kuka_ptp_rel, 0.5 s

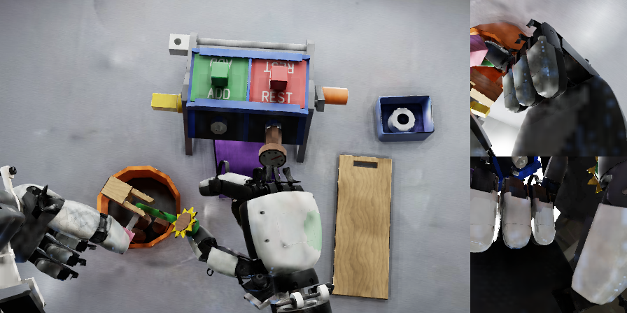R joints -49 -89 48 39 86 -77, 373 78 130, 19 98 -7, -94 16 -30, 35, tips 44 104 69, 46 44 74, 27 74 5, 40 74 -9, 51 73 -27. L joints 31 -44 56 -6 51 -38, 329 177 101, 40 -86 -30, 11 37 -92, 16, tips 36 -93 67, 35 -50 69, 12 -75 5, 24 -76 -10, 38 -78 -26. Camera 229 24 890, 27 3 -96, 11 -99 0

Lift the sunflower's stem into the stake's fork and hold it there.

R: PTP_REL {A1 16.84, A2 -1.04, A3 -3.12, A4 23.21, A5 -9.62, A6 -23.38}
R: GRIP(40.9)
L: GRIP(0.0)
